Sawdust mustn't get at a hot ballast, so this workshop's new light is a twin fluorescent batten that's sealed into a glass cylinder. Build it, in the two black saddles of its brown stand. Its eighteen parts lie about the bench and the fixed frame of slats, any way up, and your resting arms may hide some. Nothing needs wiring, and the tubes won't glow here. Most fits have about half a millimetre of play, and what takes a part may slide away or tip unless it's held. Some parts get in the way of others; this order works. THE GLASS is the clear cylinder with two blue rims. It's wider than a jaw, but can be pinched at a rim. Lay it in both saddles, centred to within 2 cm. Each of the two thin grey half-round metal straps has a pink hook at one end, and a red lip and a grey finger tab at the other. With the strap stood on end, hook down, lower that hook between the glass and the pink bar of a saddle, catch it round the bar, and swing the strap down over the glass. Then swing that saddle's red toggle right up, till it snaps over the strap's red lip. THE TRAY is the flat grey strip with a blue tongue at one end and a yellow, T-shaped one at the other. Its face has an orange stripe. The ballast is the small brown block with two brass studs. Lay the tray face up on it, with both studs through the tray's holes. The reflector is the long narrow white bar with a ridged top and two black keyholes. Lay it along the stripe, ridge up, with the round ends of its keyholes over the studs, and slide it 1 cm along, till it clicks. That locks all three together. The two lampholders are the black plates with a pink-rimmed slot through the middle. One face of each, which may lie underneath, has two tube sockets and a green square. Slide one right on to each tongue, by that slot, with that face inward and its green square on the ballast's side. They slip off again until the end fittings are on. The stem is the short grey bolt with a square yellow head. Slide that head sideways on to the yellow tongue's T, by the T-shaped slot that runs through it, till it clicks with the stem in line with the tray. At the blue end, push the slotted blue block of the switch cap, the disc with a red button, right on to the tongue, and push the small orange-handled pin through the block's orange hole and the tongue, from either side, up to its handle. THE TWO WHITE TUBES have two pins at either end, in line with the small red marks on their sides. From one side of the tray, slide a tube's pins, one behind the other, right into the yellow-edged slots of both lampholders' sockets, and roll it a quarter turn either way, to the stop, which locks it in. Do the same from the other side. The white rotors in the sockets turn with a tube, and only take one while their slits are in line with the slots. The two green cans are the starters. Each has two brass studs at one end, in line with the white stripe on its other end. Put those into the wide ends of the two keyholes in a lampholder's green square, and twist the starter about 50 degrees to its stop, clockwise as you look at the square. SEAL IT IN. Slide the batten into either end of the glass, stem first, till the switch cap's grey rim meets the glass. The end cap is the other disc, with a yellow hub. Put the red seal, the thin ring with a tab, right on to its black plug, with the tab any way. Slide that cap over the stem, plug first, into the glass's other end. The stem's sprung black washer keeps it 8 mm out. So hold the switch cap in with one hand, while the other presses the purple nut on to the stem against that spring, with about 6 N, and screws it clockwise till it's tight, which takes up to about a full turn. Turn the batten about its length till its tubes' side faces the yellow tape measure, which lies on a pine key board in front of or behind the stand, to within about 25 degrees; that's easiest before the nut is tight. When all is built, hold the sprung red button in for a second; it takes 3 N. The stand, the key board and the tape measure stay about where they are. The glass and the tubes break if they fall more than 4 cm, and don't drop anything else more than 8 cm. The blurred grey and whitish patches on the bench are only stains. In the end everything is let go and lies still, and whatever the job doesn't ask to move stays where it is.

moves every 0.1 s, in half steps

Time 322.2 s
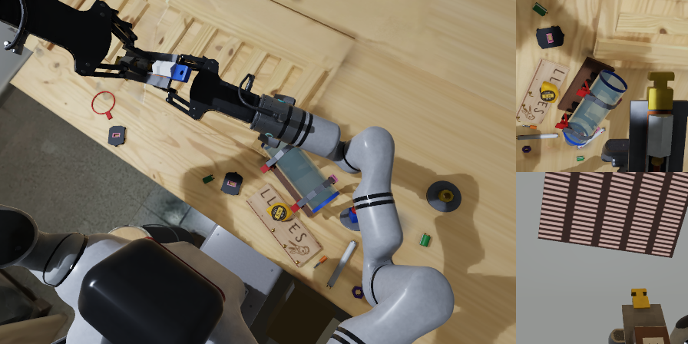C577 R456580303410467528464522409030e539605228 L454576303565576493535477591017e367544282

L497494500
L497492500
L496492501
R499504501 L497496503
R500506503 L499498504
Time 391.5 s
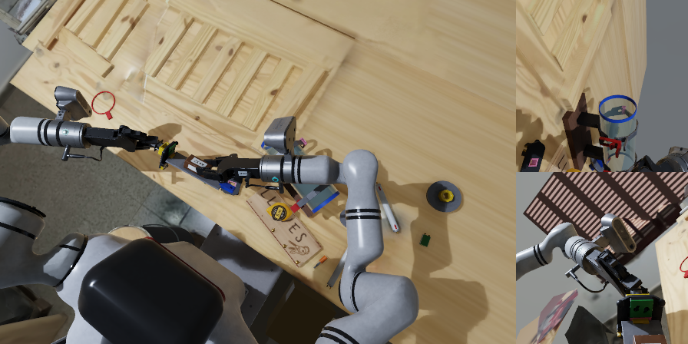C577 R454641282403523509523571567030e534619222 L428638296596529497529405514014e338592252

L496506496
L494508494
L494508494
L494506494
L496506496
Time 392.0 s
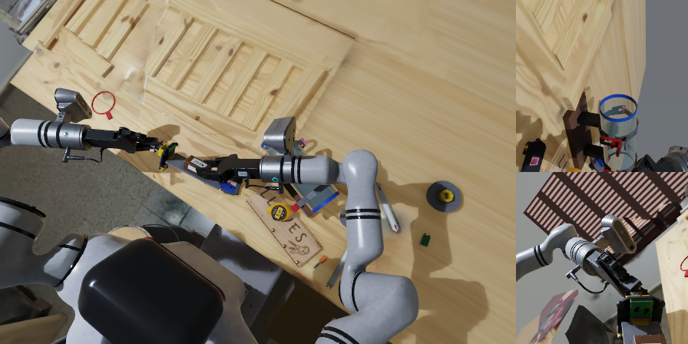C577 R454641282403523509523571567030e534619222 L428638296596529497529405514014e338592252

L497506497
L497506497
L497506497
L497506497
L497506497
L497504497
L497502497
L500502500
L503502500
L501502499500500500514
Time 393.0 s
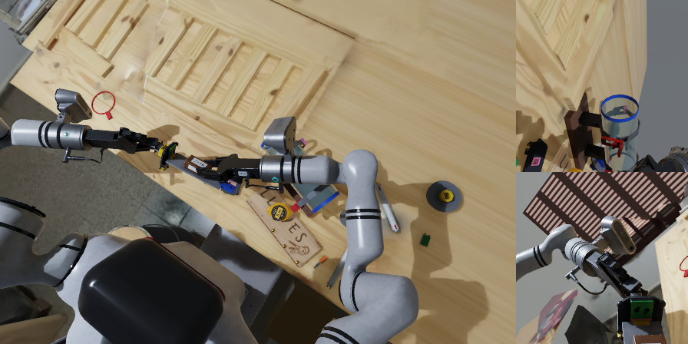C577 R454641282403523509523571567030e534619222 L428639296596529497529405514015e338592252

L503500497500500500511
L501500496500500500508
L501498496
L503498497
L503498497
L503498497
L503498497
L503496497
L503496497
L503498497
L501498499
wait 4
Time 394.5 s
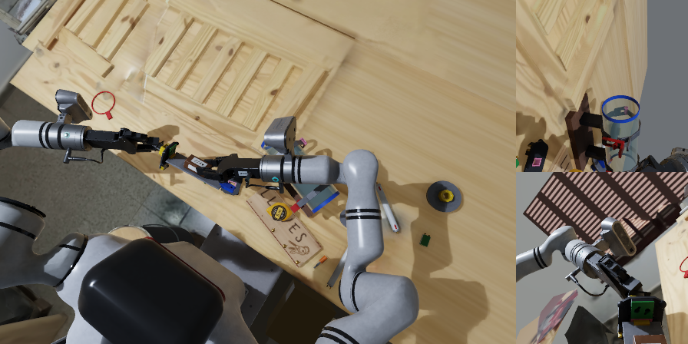C577 R454641282403523509523571567030e534619222 L428639296596529498529405514024e338592251

L479492498
L456486498
L457484511496494501500
L469484517491490503500
R491494514499514490490 L487484527484484504540
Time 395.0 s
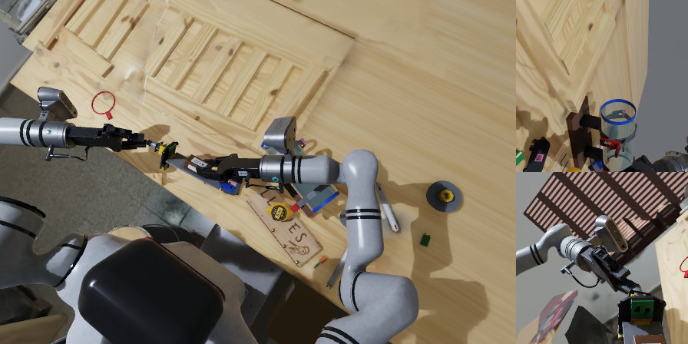C577 R453641283404524511525571566030e535619222 L421636298595530501529407520030e338588250

R486486528499526479490 L501484535479476507540
R490482535503528475490 L507484538480474505528
R493486538503530475490 L504486538480474505509
R490484538504530473490 L507486538479474504500
R490482538504528473490 L507484538479474504500
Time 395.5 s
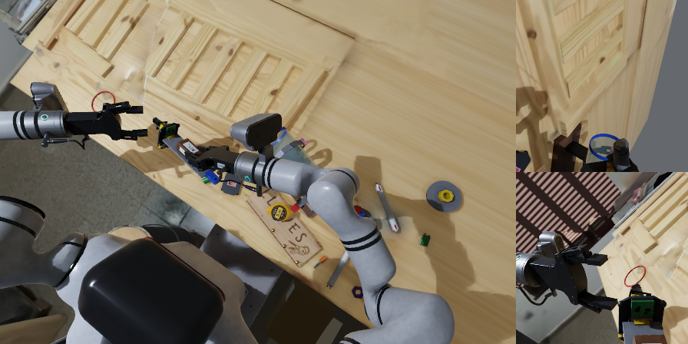C577 R449637291417544534556564553029e543612219 L422631308592536516525414545064e337579248

R491478540504528473490 L505486537480472503500
R491478540506528472490 L505486537480472503500e503470492
R494482525510514482490 L501494521487484501500
R494484523510510485490e487466527 L499500507
R496490524502520484490
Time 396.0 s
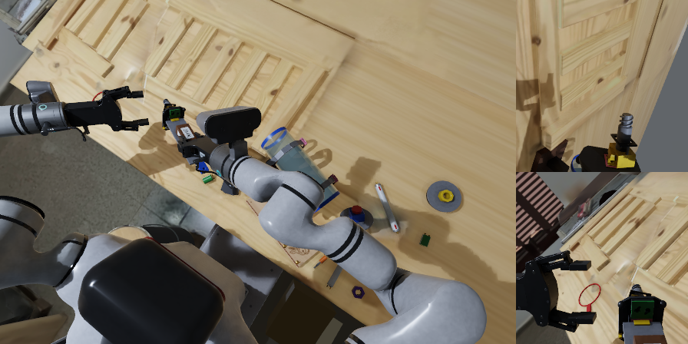C577 R447634298435557550576553538029e543597226 L423629314589539525519420557064e338574247

R487482521506514483490
R493488513506506489490
R493492510503506492490
R494494511500510492490
R490490513503508492490
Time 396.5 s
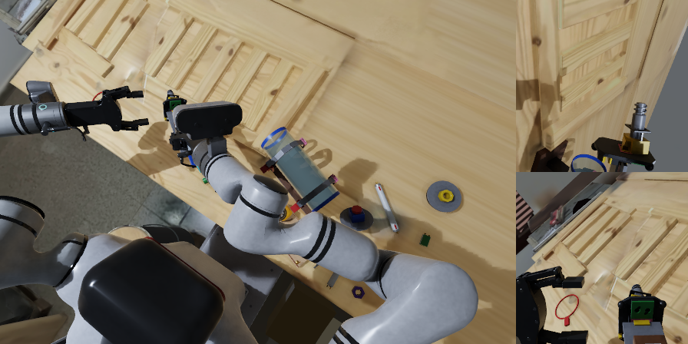C577 R446632301446562556584545531029e538590233 L423629314589539525518420558064e338574247

R490490513503508492490
R491490511503508492490
R493490513503508492490
R496492510503504494490
R496494504
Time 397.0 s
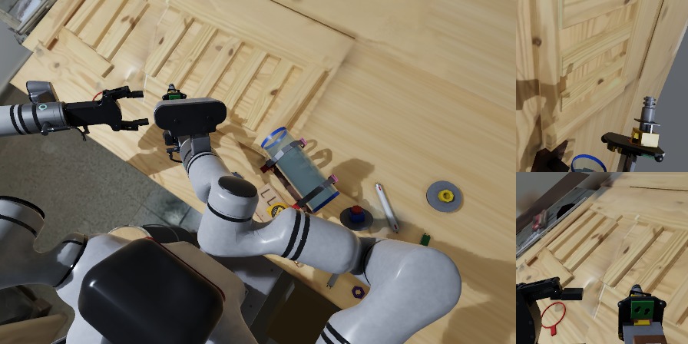C577 R444631303453565560588540526029e532586237 L423629314589539525518420558064e338574247

hold
R500498503
R500498503
R499498501
R499496501
hold
hold
R499496501
R499496501
R500498503
R500498503
R500498503
R500498503
R499498501
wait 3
L507510510494500506500
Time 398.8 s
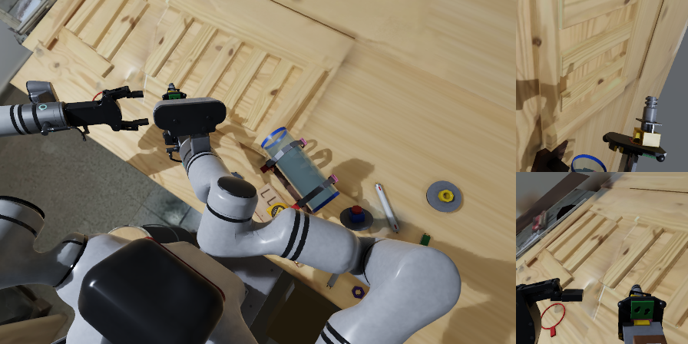C577 R444630304453565560588540526029e532586237 L423630314588540525519421559064e338573248

L514520520489502511500
L515520521491504514500
L514516517494502511500
L511514514494502508500
L507508507
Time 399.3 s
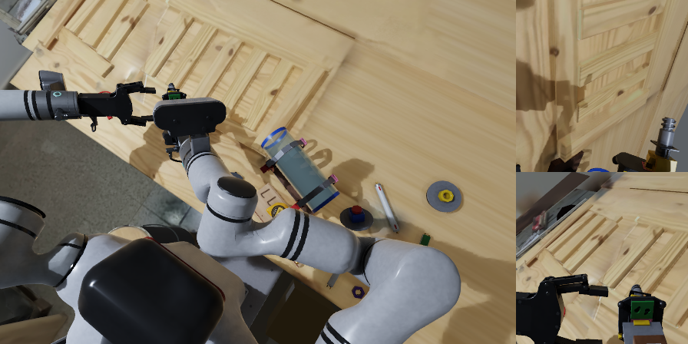C577 R444630304453565560588540526029e532586237 L426634318584549521526428564064e340569258

L507504507499502504500
L507508507496500504500
L507508510496500504500
L506508509496502504500
L506506509497502506500
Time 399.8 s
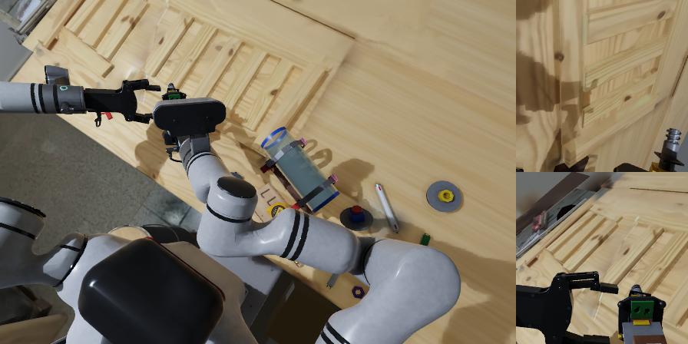C577 R444630304453565560588540526029e532586237 L427636320583553519529432567064e341568262

L506504506
L504502501
hold
hold
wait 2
L506504500
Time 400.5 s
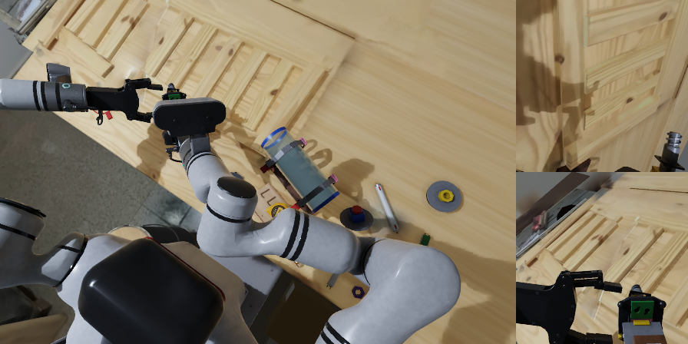C577 R444630304453565560588540526030e532586237 L428637321582555518530432567064e342567264

L510506502
L510504502
L511504500
L511506500
L508504500
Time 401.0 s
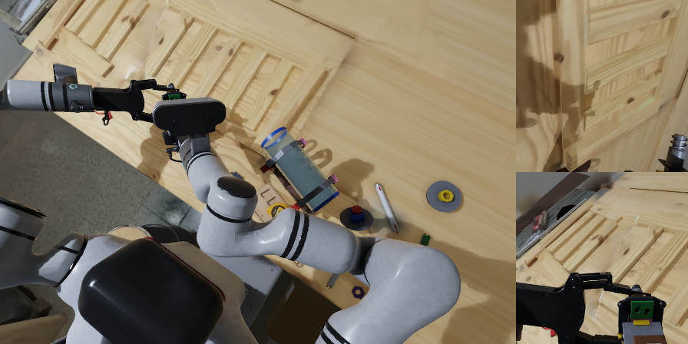C577 R444630304453565560588540526030e532586237 L430639322582555518530432567064e342568265

L510504502
L513506502
L511504500
L510504502
L510506502
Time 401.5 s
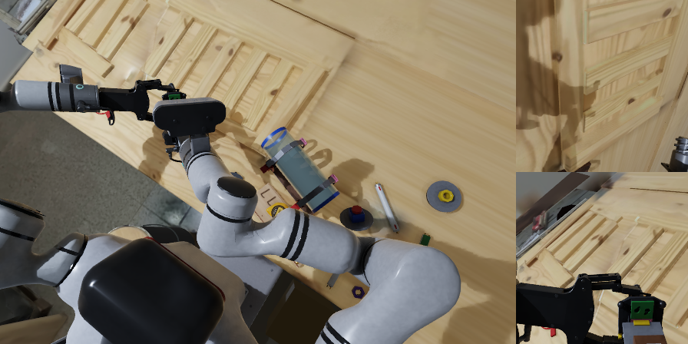C577 R444630304453565560588540526030e532586237 L433640322582555518530432567064e343570267

L508504500
L511504500
L513506502
L510504502
L508506500
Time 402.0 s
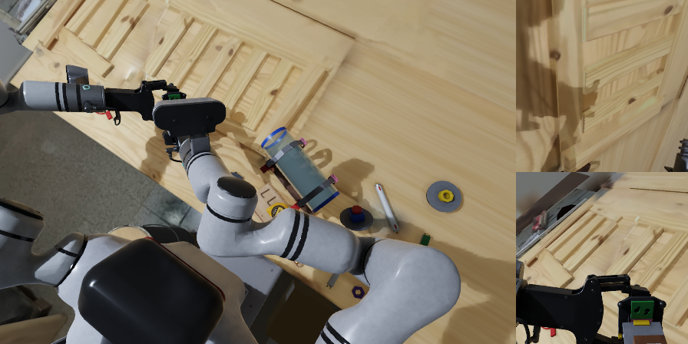C577 R444630304453565560588540526030e532586237 L435642323582555518530432567064e343571269

L511506500
L511504500
L506500500
hold
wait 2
L501500499501498493500
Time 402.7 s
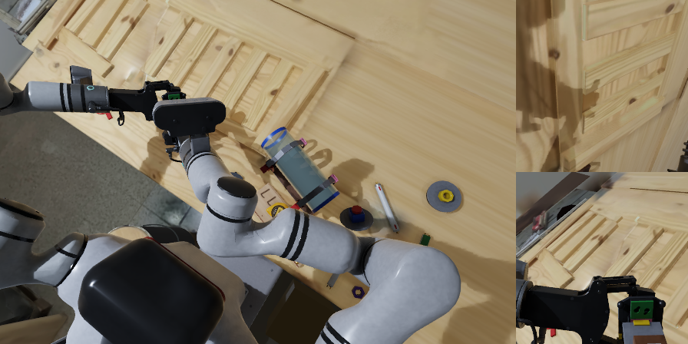C577 R444630304453565560588540526030e532586237 L436642323582554518530432567064e343573269

L501500499503496486500
L499502499503494483500
L499500501504494482500
L499500501503494483500
L499500501504494484500
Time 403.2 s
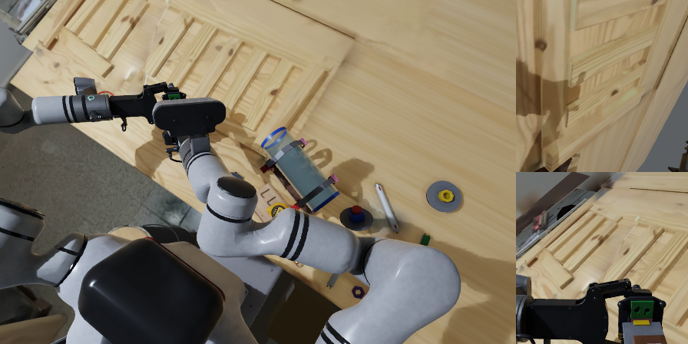C577 R444630304453565560588540526030e532586237 L437643322588542523519426565064e340583264

L499500501503496492500
hold
hold
hold
L497500500501500499493
L497500500501500499493
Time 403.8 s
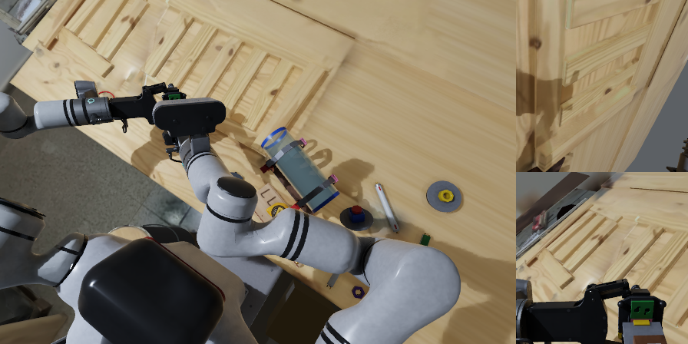C577 R444630304453565560588540526030e532586237 L436642323589538525515424563063e339587261

L497502500500500500489
L499502499500500500490
L499504499500500500491
L500504497499500499492
L499504496496498499490
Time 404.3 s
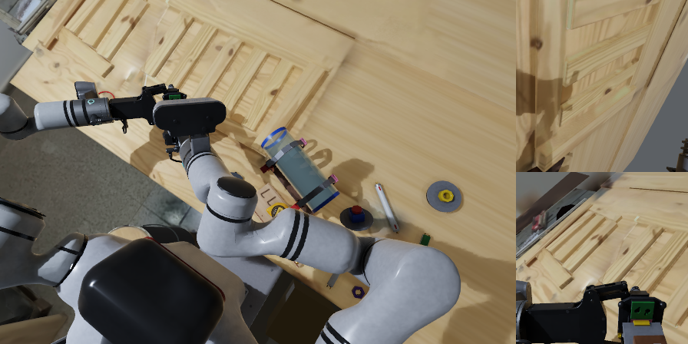C577 R444631304453565560588540526029e532586237 L436643322589538525514424564060e339588261

L499506496494498500490
L499504499
hold
hold
hold
L501498501504502501490
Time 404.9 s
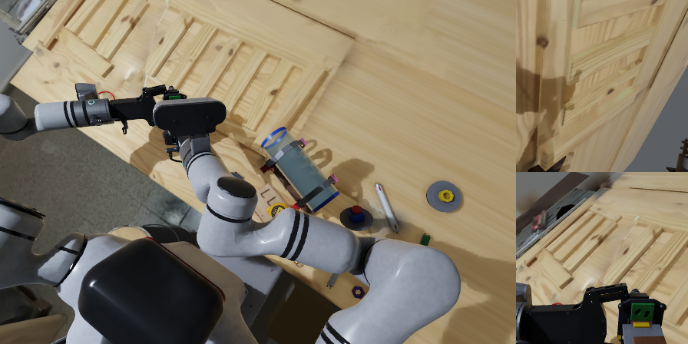C577 R444631304453565560588540526029e532586237 L436643322589538525514425565059e339587261

L501496504510504502490
L501494504514506503490
L501494504514506503490
L503492506511506503500
L503490509511504503500
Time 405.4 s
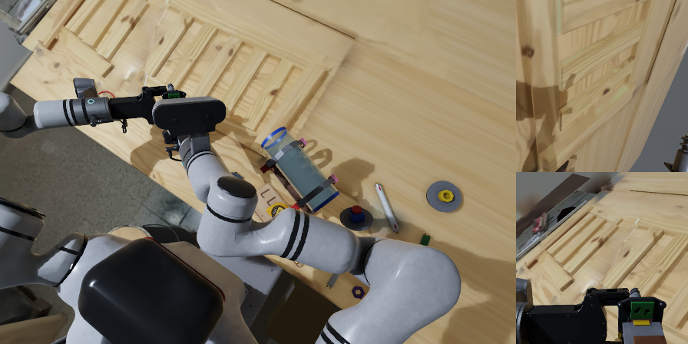C577 R444630304453564561588539526029e532586237 L436643322589538524519420558050e339588261

L503488509513504502500
L503488509510504502500
L504490507510504502500
L504488507510504502500
L504488507510502502500
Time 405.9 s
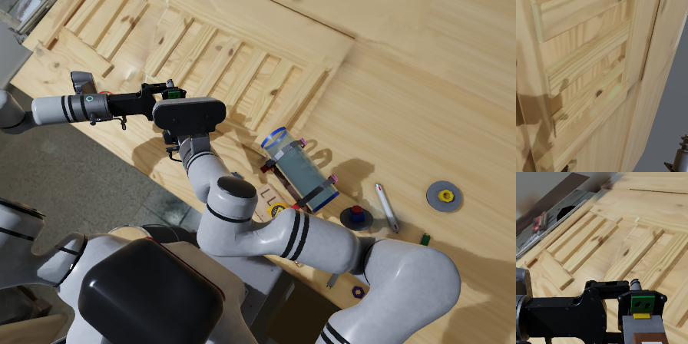C577 R444630304453564560588540526030e532586237 L437641324589538524523416549050e339588262

L504488507510504502500
L504488507510504502500
L504488507510504502500
L504486507510504502500
L506486506510504502500
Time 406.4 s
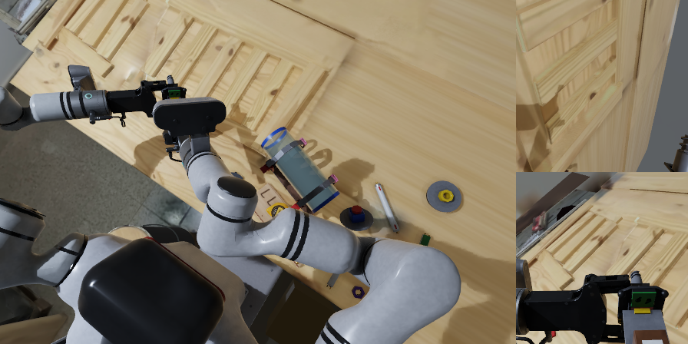C577 R444630304453564560588540526030e532586237 L437639325589538524526413543050e340588262

L504490504
L503492503
L503494503
L503494503
L503494503
L501494501
L501494501
L501496501
L501496501
L501496501
L501496501
L501496501
L501496501
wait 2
L501498501500500500511
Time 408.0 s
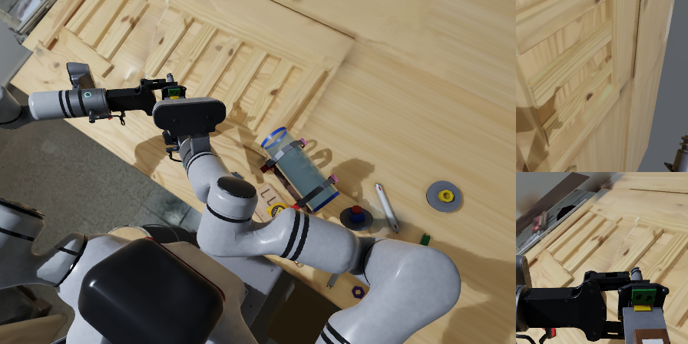C577 R444630304453564560588540526030e532586237 L437638325589538524527412540050e340587262

L501498501500500500511
L501500499500500500507
hold
L499504499
L499504499
L499504499
L499504499
L499504499
L482496493
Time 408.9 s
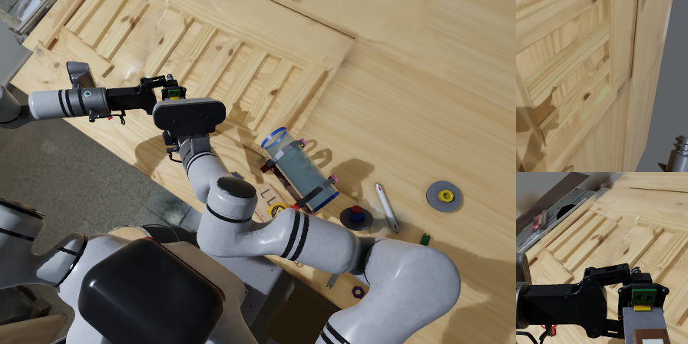C577 R444630304453565560588540526030e532586237 L437637325590537524526412539061e339587262

L466490488
L458488488
R504502501 L458486488
L463486480
L471486473
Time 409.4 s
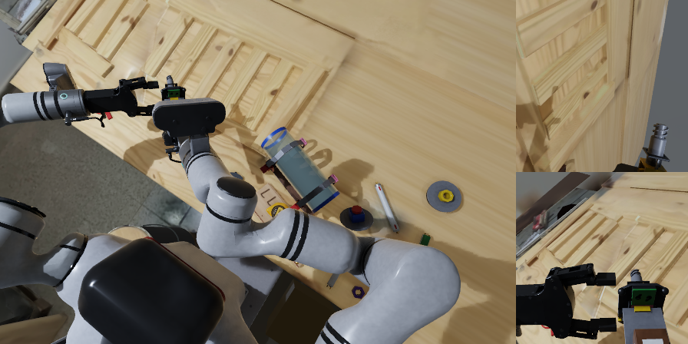C577 R444631303453565560588540526030e532586237 L428632322590537525526412539061e338583255

L479490473
L485492476
L487494479
L490496482
L492496486
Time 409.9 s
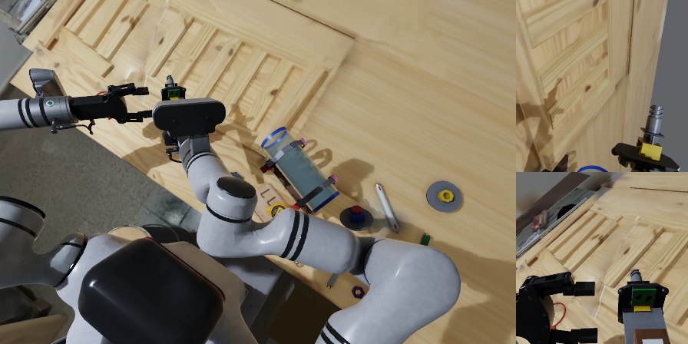C577 R444630303453565560588540526030e532586237 L425630317589537525526412539061e337580250

L493496484
L493496487
L494496486
L493498487
L496502490
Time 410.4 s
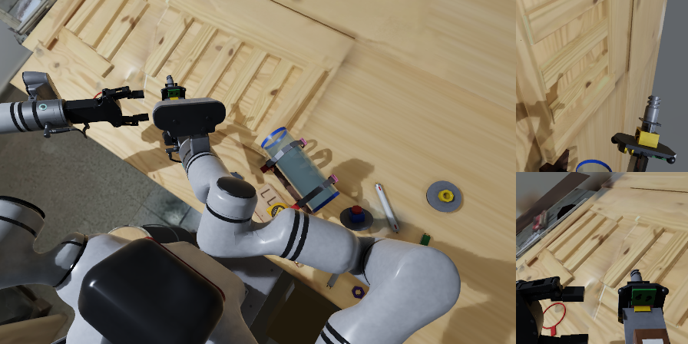C577 R444630304453565560588540526030e532586237 L424628315589537525526412540061e337578247

L499502496
hold
hold
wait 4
R518500504 L501502499511506509471
R537500509 L503502497524512516471
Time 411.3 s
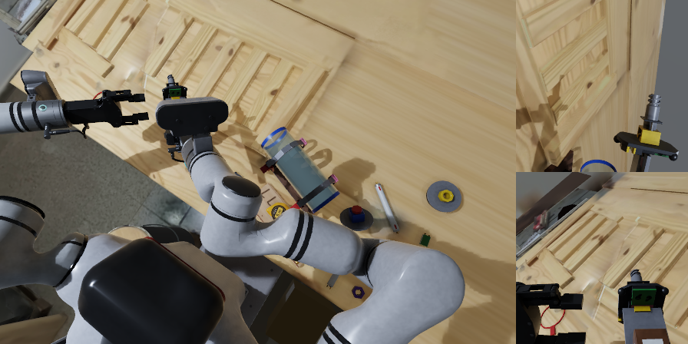C577 R446630304453564560588539527030e534586236 L424628314589539524531411533043e338577247

R548500512 L503502497531516517482
R547500510 L501504496531516517500
R545500509 L503504494528516517500
R545500509 L503506494528516517500
R545500509 L503506497530516519500
